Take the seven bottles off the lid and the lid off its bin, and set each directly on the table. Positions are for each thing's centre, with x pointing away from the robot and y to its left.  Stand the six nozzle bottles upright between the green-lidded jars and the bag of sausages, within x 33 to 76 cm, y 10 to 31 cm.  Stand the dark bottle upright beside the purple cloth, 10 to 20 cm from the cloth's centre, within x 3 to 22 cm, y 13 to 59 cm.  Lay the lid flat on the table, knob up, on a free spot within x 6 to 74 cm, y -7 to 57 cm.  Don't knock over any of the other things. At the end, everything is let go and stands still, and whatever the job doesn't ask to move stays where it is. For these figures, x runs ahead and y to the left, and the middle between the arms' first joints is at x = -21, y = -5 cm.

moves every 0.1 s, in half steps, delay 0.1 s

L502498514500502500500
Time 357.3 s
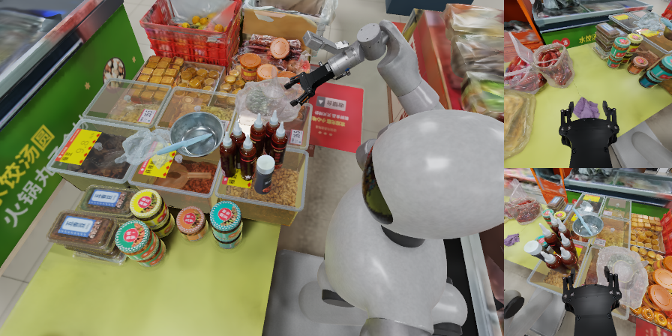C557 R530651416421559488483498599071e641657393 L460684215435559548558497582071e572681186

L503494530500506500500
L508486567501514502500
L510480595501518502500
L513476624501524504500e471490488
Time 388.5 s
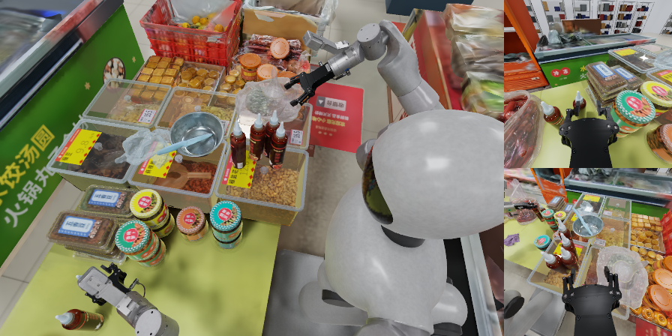C557 R530651416421559488483498599071e641657393 L401691292421535550554500584041e512678207

L579408562501522502500e501500498
L581410565502522501500
L584416571501522502500
L587418572501522502500
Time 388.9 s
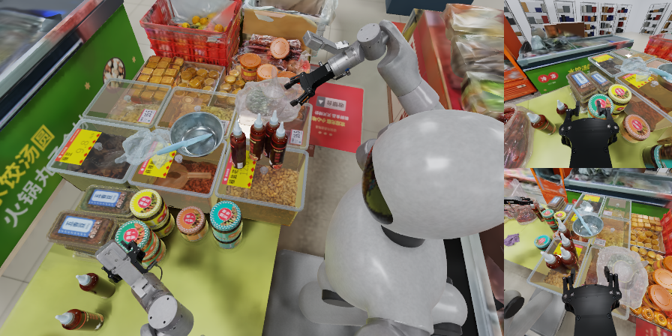C557 R530651416421559488483498599071e641657393 L418673305430535562566500575041e512677206

L594430576501524502500
L597438577501524502500
L600452582501524502500
L603460584502524501500
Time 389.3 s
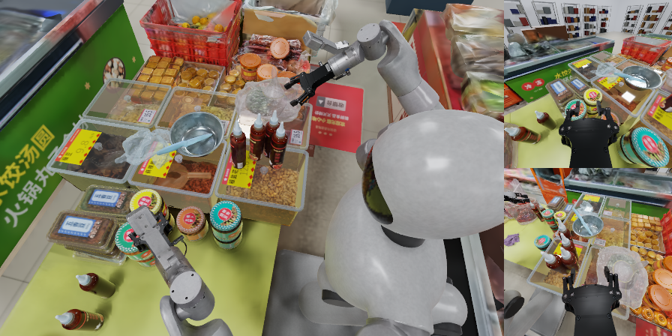C557 R530651416421559488483498599071e641657393 L437661320441535573578500563041e508677211

L608476586500524500500
L608484586500524500500
L610488588500524500500
L610490586500522500500
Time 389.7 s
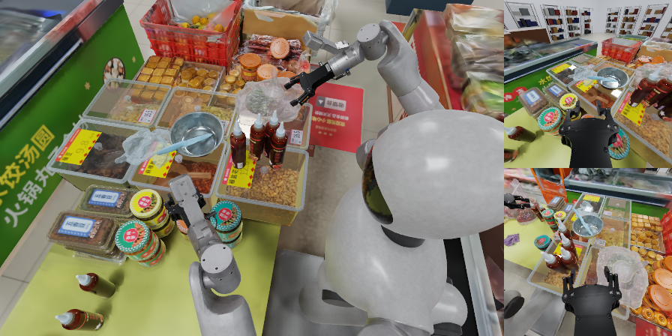C557 R530651416421559488483498599071e641657393 L459658337453535581587500550041e505678220

L613490589500524500500e478492551
L612490587500524500500e473482550
L605490583501522502500
L607490584501524502500
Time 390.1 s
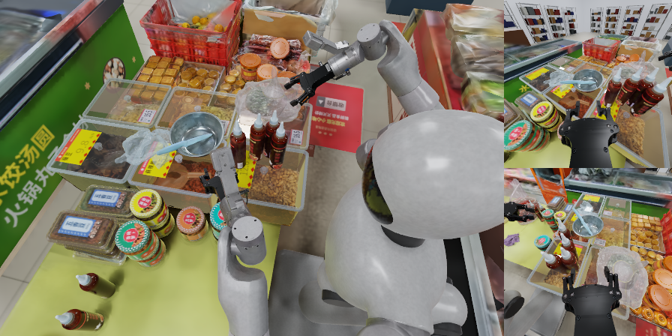C557 R530651416421559488483498599071e641657393 L480656355467534588593500536041e501677232

L582498584500522500500
L554504580500518500500e475468549
L521508561500512500500e477462526
L504508541498508501500
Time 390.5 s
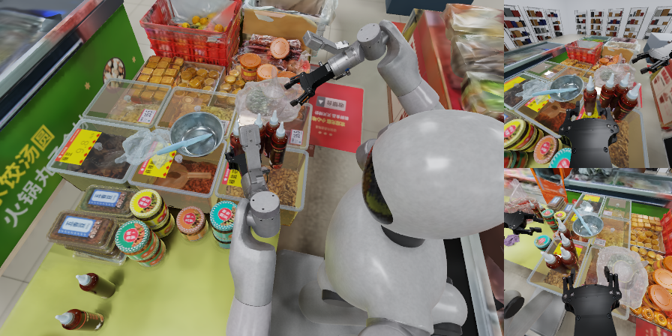C557 R530651416421559488483498599071e641657393 L493655370479533592597500523041e498675242

L495506518
L500502506
hold
hold
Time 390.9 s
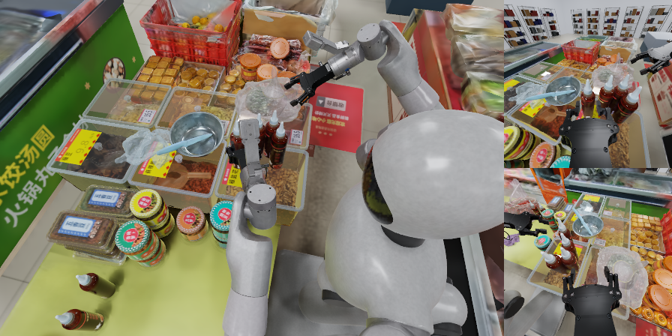C557 R530651416421559488483498599071e641657393 L492656372480534592598500522041e497672244

L497504511
L494506523
L495510537
L493510546
L492512550e492476534
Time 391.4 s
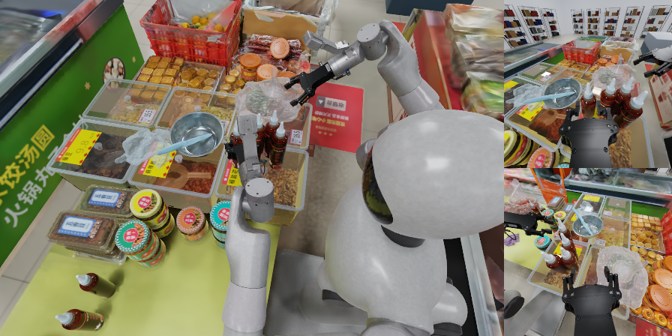C557 R530651416421559488483498599071e641657393 L491657379479534592598500522041e496671248

L490510551e491474532
L491510540
L495508531
L498504515498500501473
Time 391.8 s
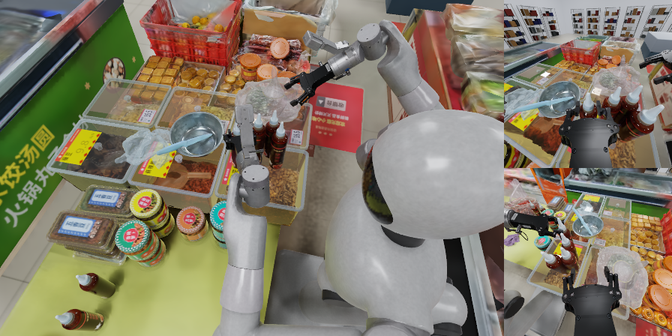C557 R530651416421559488483498599071e641657393 L489659387480534592598500522041e495668254

L500502506498500501473
L500500500500500500482
L500502500500500500489
L500502500500500500489
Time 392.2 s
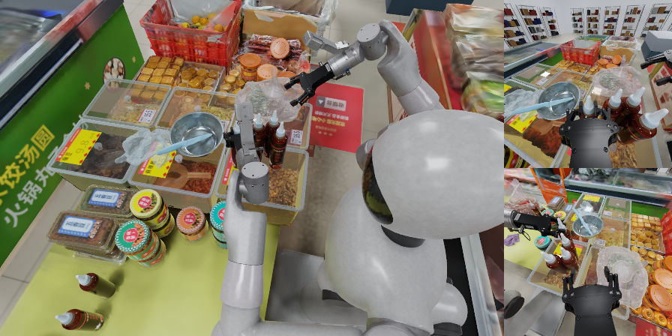C557 R530651416421559488483498599071e641657393 L489659388480534592598500522026e495667255

L498502501500500500489
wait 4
L501488498
L501474496
L498446488
L499420484
L483430465505494503490
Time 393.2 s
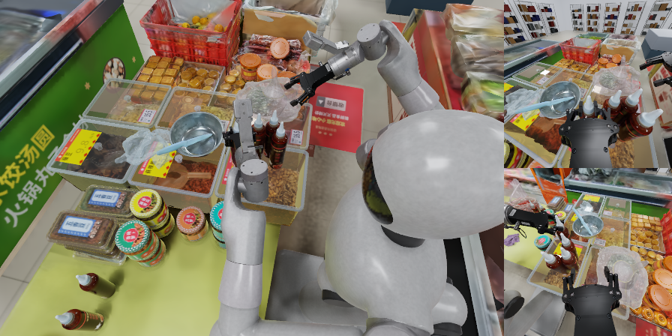C557 R530651416421559488483498599071e641657393 L489652385480536591598500522026e494665254

L469454447505490503490e487478458
L445480416502484501490e488490426
L431486396501478502490
L424490387502476501490
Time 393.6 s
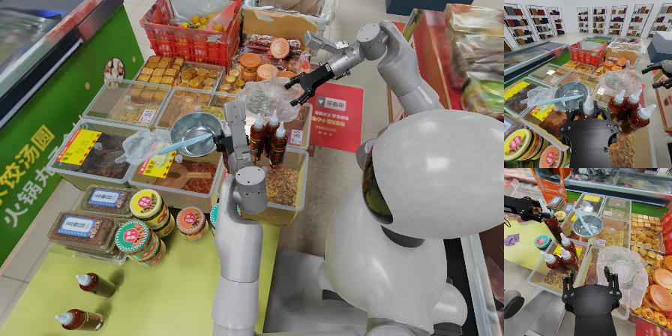C557 R530651416421559488483498599071e641657393 L478648367469536588594500534026e493663241

L426490387502478501490
L425492383502478501490
L425490383502478501490
L425492383502476501490
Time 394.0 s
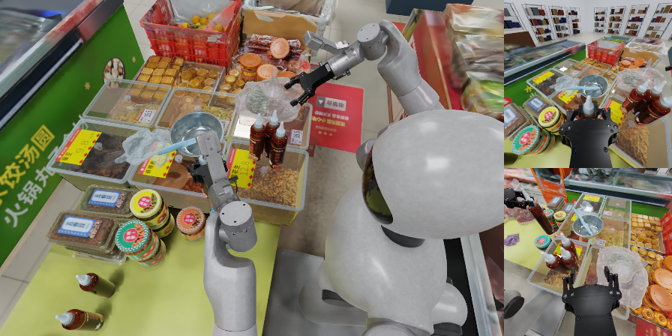C557 R530651416421559488483498599071e641657393 L464648347457535583589500546026e496665225

L425492385502476501490
L425494385502478499490
L425494383502478499490
L423502385501476502490
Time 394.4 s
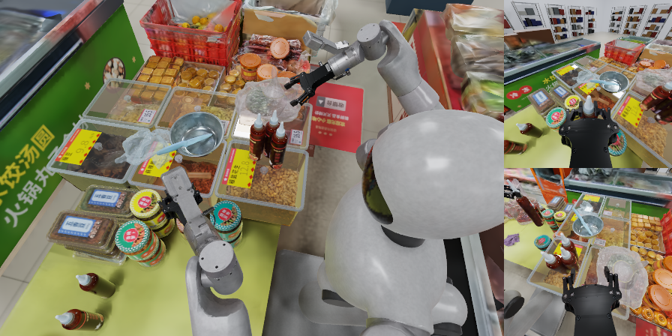C557 R530651416421559488483498599071e641657393 L447648321443535574579500561026e504664207

L420512388501476502490
L419526393501476502490
L415534392501474502490
L418546402502476499490
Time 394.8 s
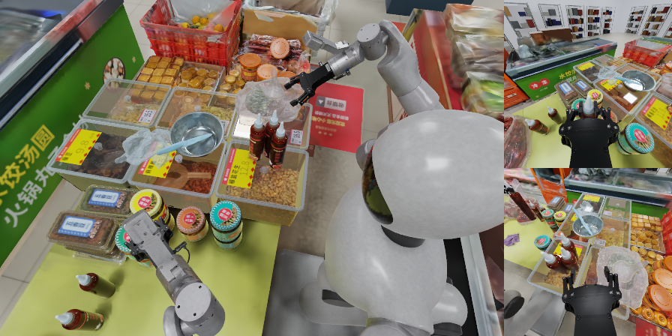C557 R530651416421559488483498599071e641657393 L433654302433535565570501572026e511664197

L415554407502476499490
L417564412500476500490
L419572418500478500490
L420576422500478500490e516530504
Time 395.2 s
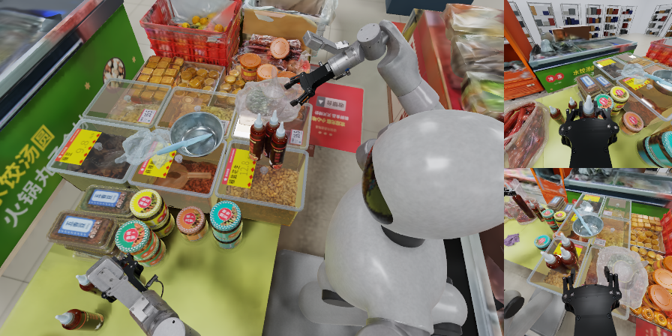C557 R530651416421559488483498599071e641657393 L416666284423535553557500582026e517665192

L419576420500478500490e510534512
L422576428504478499490
L422574428502478499490
L439578445502484499490
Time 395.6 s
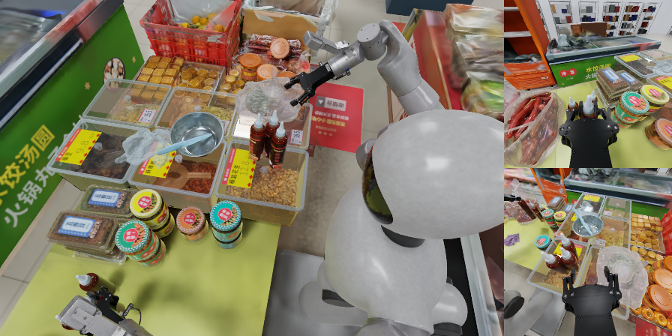C557 R530651416421559488483498599071e641657393 L399683268415535540543501590026e518670194

L457582463502488501490
L480586483
L494588495
L499564502e508532519
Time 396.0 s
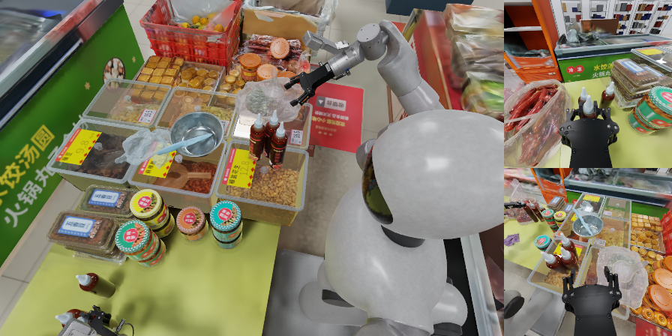C557 R530651416421559488483498599071e641657393 L394703263413535536538501592026e519675198

L499544504e507526517
L499520502
L498512501
hold
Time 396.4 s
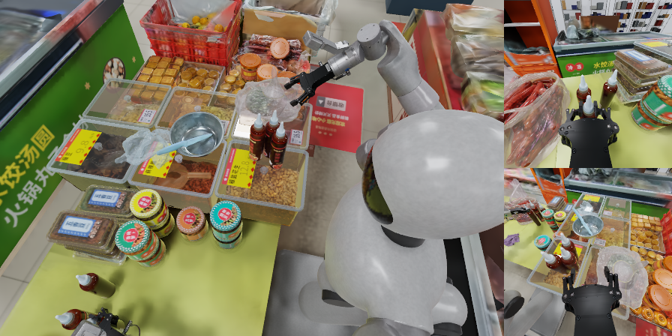C557 R530651416421559488483498599071e641657393 L394707263413534536538500592026e519678199

hold
hold
hold
L501498502500500500517
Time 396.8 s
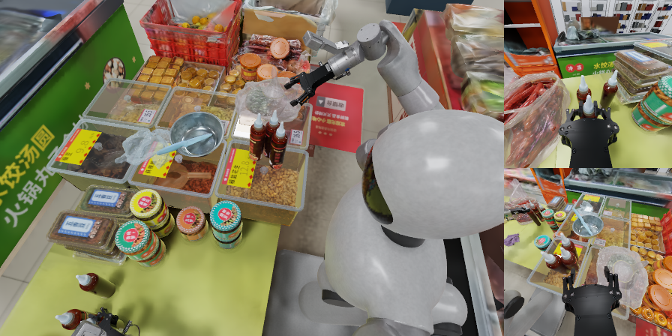C557 R530651416421559488483498599071e641657393 L393707263413534536538500592026e519679199

L501500502500500500517
L501500502500500500513
hold
hold
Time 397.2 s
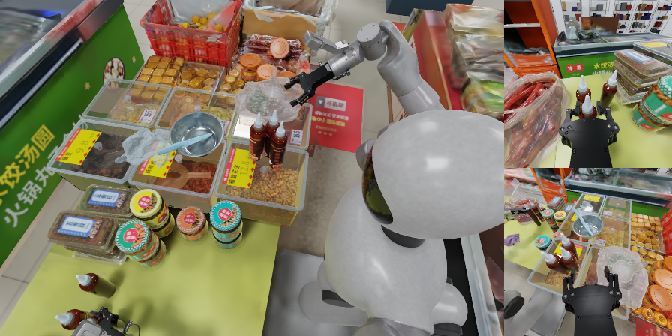C557 R530651416421559488483498599071e641657393 L394707263413534536538500592041e520679199

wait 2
L511492495
L522482489
L546464480
L566448476
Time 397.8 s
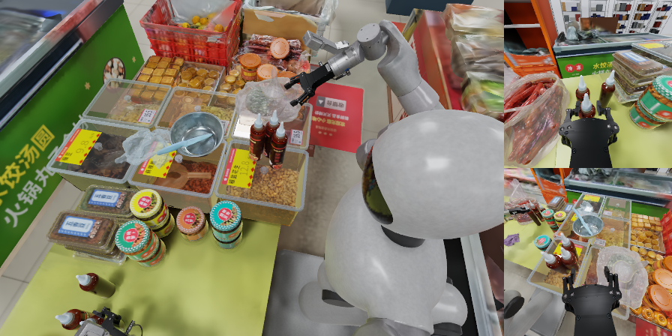C557 R530651416421559488483498599071e641657393 L400702261413534536538500592041e524676194

L576442504498510501500
L578442535498520501500
L584436562500526500500
L588432578500530500500e519484480
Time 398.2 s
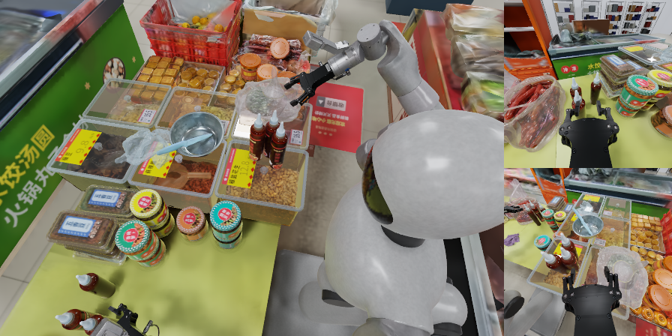C557 R530651416421559488483498599071e641657393 L415692268418534545548500587041e529671187

L590428583500530500500e513490488
L590428583501530502500
L590430583501530502500
L590432583501530502500
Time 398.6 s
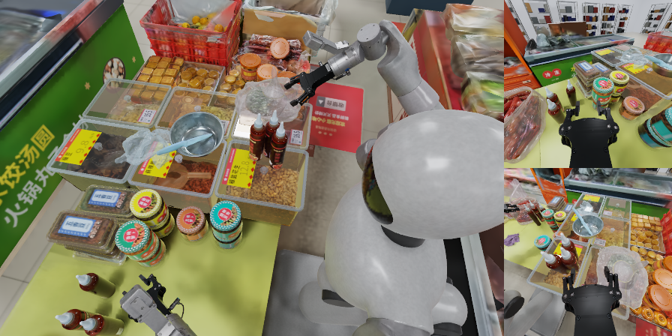C557 R530651416421559488483498599071e641657393 L433678285430535562566500575041e530668185

L593434587501532502500
L594438588501532502500
L597442592501532502500e469528535
L600448595501532502500e462536545
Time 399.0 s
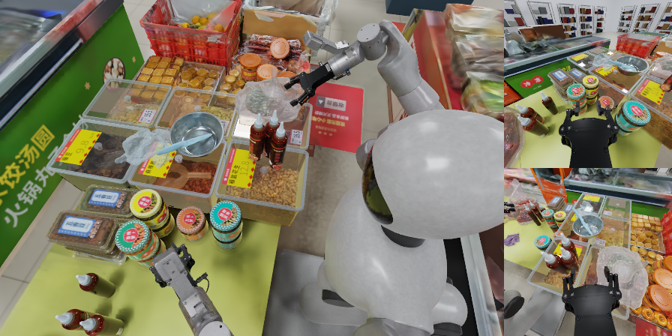C557 R530651416421559488483498599071e641657393 L453668303446536576581500558041e526669188

L601452597502532501500
L601460597502532501500
L603468598502532501500
L605474598501532502500
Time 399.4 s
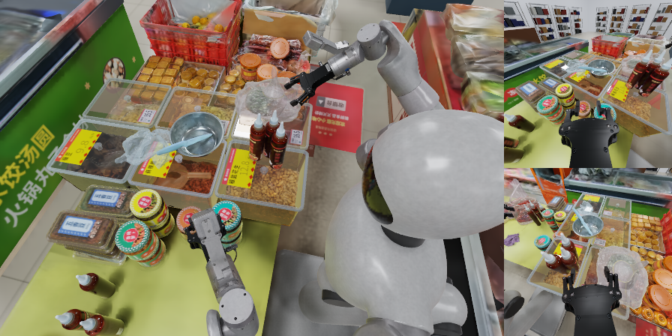C557 R530651416421559488483498599071e641657393 L473660322464534587592500539041e517675199

L607480597500532500500
L608482599502532499500
L608486599502532501500e447494581
L607488597500530500500e448482583
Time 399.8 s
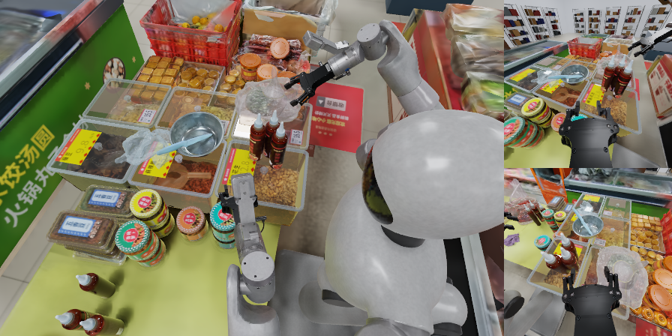C557 R530651416421559488483498599071e641657393 L495657342484534593599500517041e507677216

L604490596498530501500
L605490598501532502500
L585496593501528502500
L569502590500526500500e471468582
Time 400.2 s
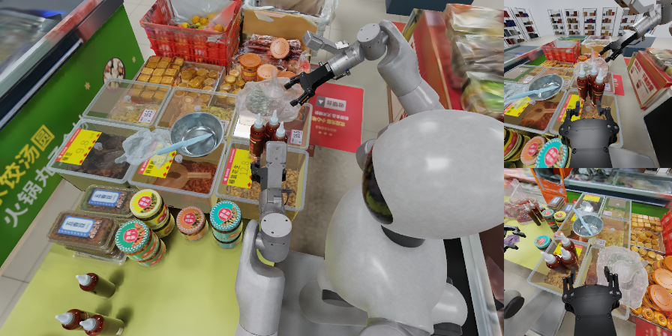C557 R530651416421559488483498599071e641657393 L515655361503534594600500496041e499674233

L539506567498518501500e476464553
L516508545498512501500
L503504522
L498502507
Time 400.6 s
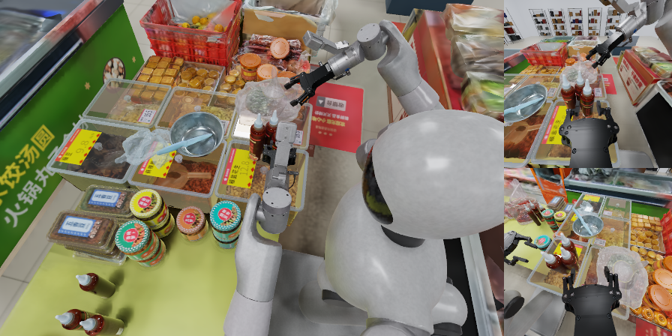C557 R530651416421559488483498599071e641657393 L521656371513534593599500487041e496670242

hold
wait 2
L502502512
L503504522
L507508536
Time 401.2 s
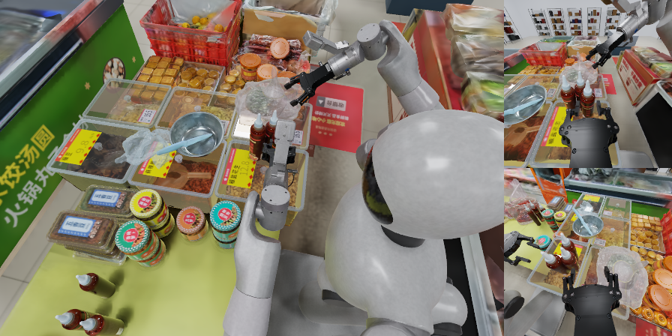C557 R530651416421559488483498599071e641657393 L521656374513534593599500486041e495670245

L505510544
L506512548
L504512549
L506510540e497482532
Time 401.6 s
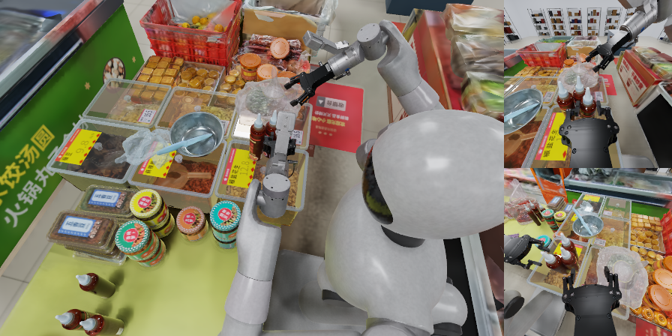C557 R530651416421559488483498599071e641657393 L522658383513534593599500487041e495669251

L506506532e494480523
L501504516499498502473
L499502504498498501473
L500502500500500500482
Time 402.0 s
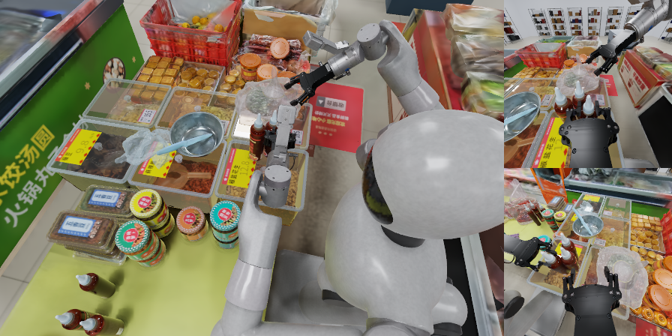C557 R530651416421559488483498599071e641657393 L522659387512534593599500487027e495667255

L500502500500500500489
L502502499500500500489
L500500500500500500489
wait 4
L499486498
L501472496
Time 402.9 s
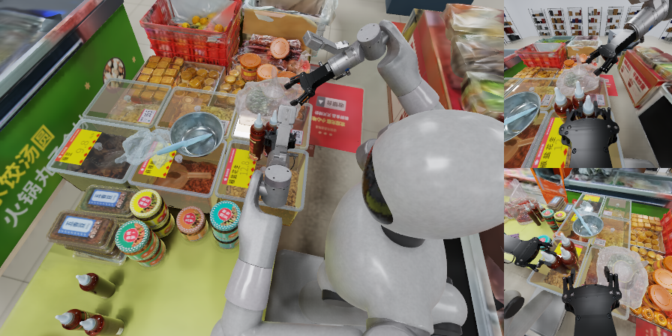C557 R530651416421559488483498599071e641657393 L522659387512535593599500487027e495666255

L495446489
L491420484
L469434468504492501490e484464474
L450460453502486501490e485476450
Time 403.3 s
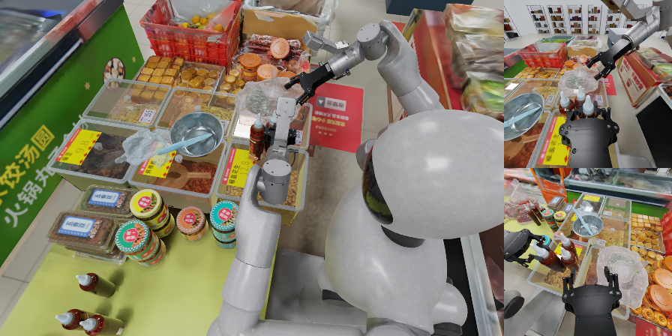C557 R530651416421559488483498599071e641657393 L520649383511535593599499488027e493663252

L419484426501478504490
L404488412502474501490
L397494404502472501490
L396492404502470501490
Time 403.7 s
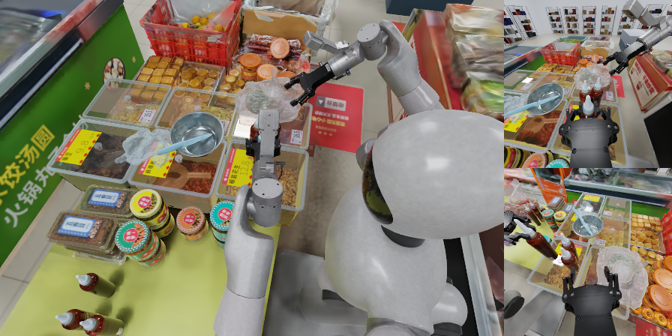C557 R530651416421559488483498599071e641657393 L502648366495535593600500505027e493662237

L397492404502470499490
L397494402502472499490
L395494402502472501490e528490406
L395494402501472502490e531486411
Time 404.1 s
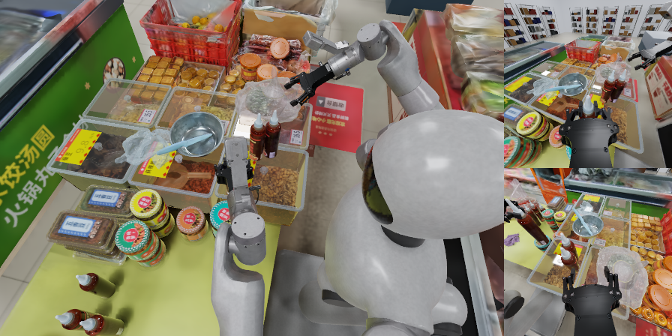C557 R530651416421559488483498599071e641657393 L481648347476535591597500525027e498663219

L397492402501472502490
L399492401502472501490
L397494402502472501490
L392496401501470502490
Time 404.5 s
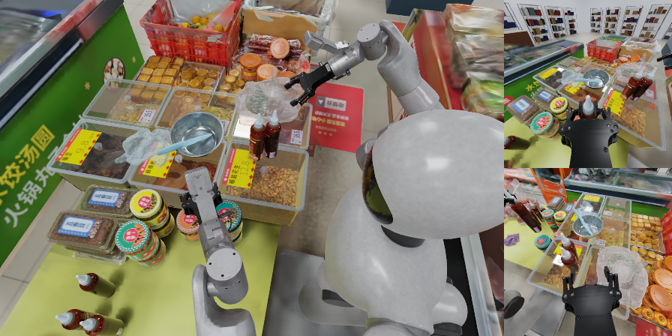C557 R530651416421559488483498599071e641657393 L459648325457535583589500545027e505661203

L391504404501470502490
L392514407502470501490
L392532414502468499490
L394544419500468500490
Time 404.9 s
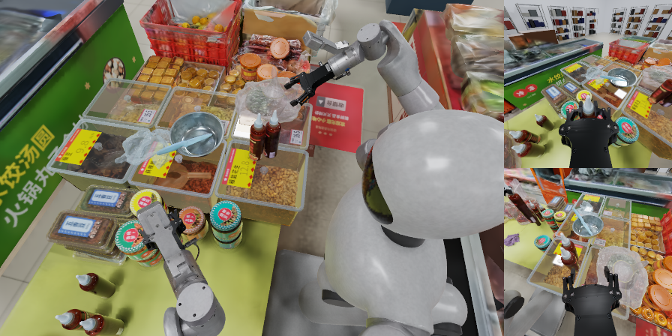C557 R530651416421559488483498599071e641657393 L440651309442535574579500561027e510661196

L397560429500470500490
L399574437500470500490e511536507
L405588448500472500490e506546519
L410592458504472499490
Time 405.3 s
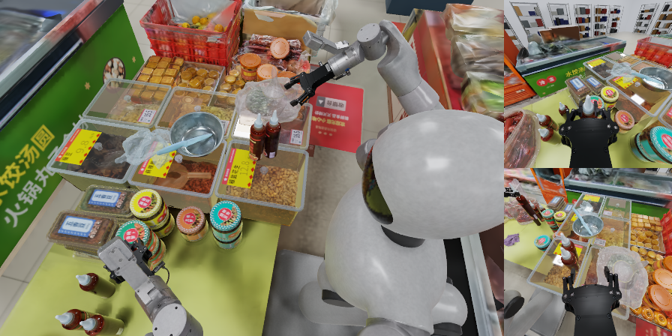C557 R530651416421559488483498599071e641657393 L416668294426534558562501578027e513666197

L413596462502472499490
L413600462499474498490
L433596472502480499490
L452592481502484499490e504544534
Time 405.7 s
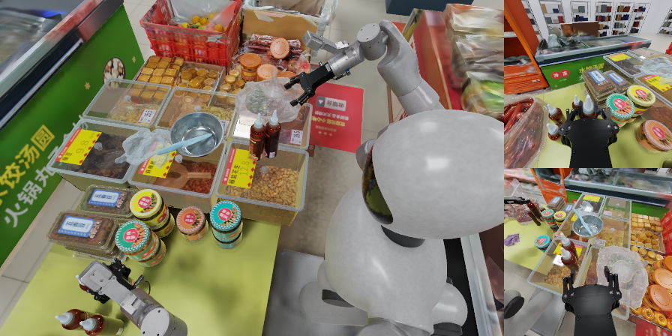C557 R530651416421559488483498599071e641657393 L402686287418534546549500587027e513673202

L479592492500492500490e510542526
L492588500
L498568501
L501548502
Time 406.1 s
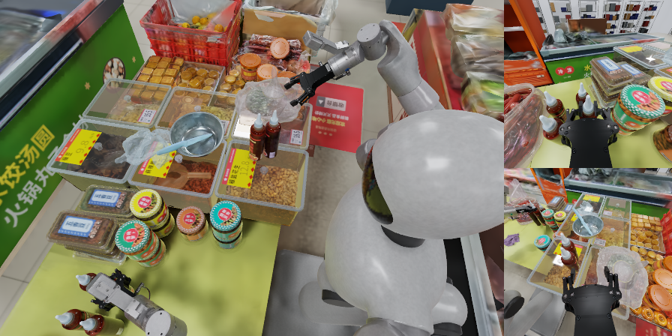C557 R530651416421559488483498599071e641657393 L399705286417535543546501589027e514679206

L499524502
L499516502
L499504502
hold
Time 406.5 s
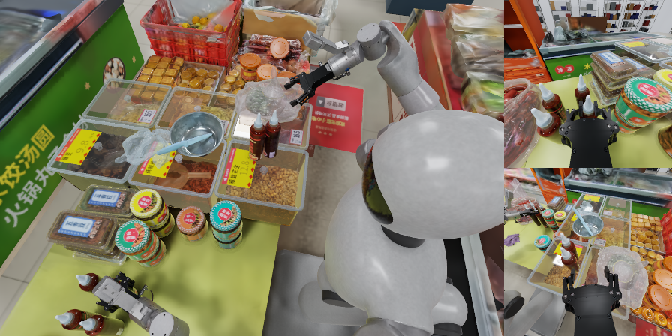C557 R530651416421559488483498599071e641657393 L399707286416534543546501589027e515681207

hold
hold
L501500502502500499516
L501500502502500499516
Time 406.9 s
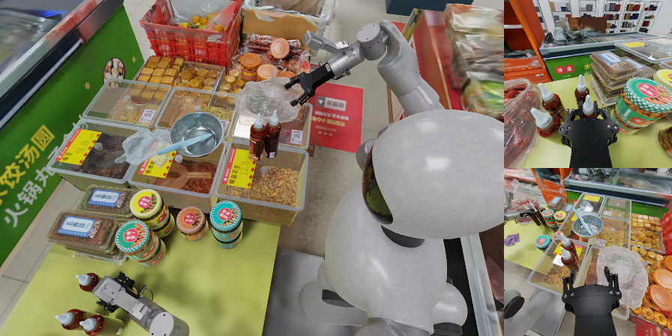C557 R530651416421559488483498599071e641657393 L399707286416534543546500589028e515681207

L500500500500500500513
hold
hold
hold
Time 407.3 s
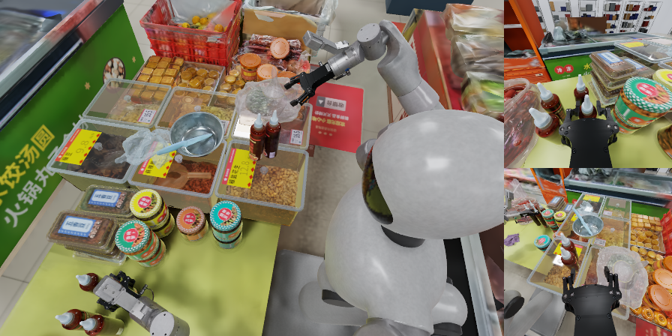C557 R530651416421559488483498599071e641657393 L399708287416534543546500589041e515681206

hold
L508492493
L520484490
L542466479
L560452471
L565436495500512500500
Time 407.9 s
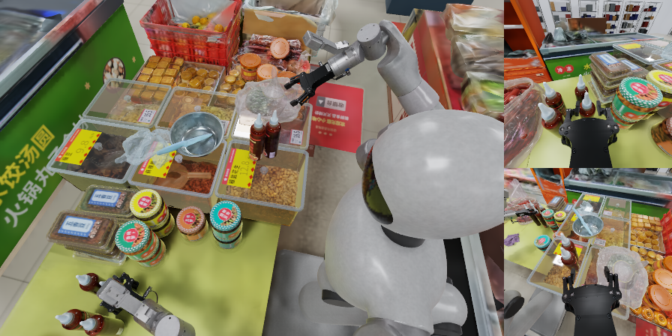C557 R530651416421559488483498599071e641657393 L406701283416534543546500589041e518678201

L565430522500522500500
L563416548498530501500
L563406564499536502500e495480491
L566396572501538504500e487486500
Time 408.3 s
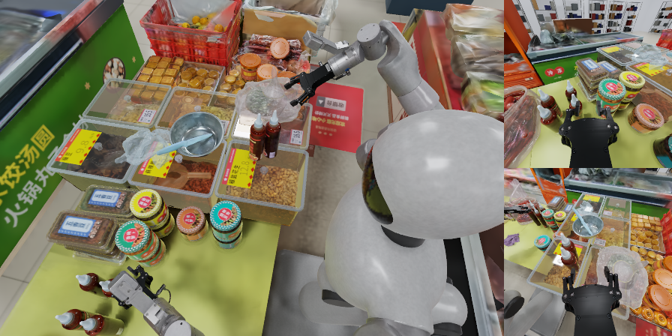C557 R530651416421559488483498599071e641657393 L420686292428535559563500577041e520673194

L566400572502536501500
L570408579501538502500
L574414584501540504500
L582428592501540502500
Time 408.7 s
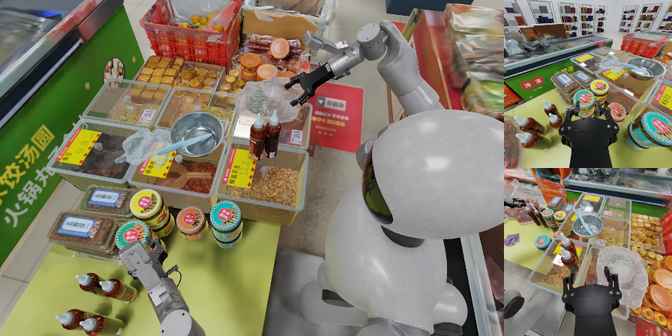C557 R530651416421559488483498599071e641657393 L434668307446535577582500557041e515670197

L587442595501540502500
L593456599501540502500e461504550
L592468597500540500500e461508556
L596476602502540499500
